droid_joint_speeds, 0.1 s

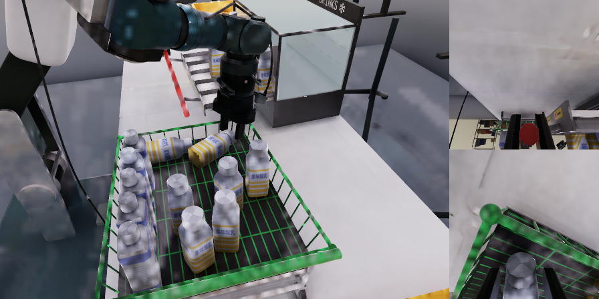R joints -60 -65 53 -89 -71 81 -82, 338 -318 106, -15 -9 -99, 50 -87 0, 47. L joints -1 56 -5 -124 77 67 -26, 204 201 130, 3 -57 -82, 100 6 0, 15. Camera 195 -957 575, 15 76 -63, 98 -21 -3

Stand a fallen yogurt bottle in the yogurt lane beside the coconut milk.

[0.06, 0.06, 0.04, 0.08, 0.05, -0.08, -0.02, 0.00, 0.00, 0.00, 0.00, 0.00, 0.00, 0.00, 0.00, 1.00]
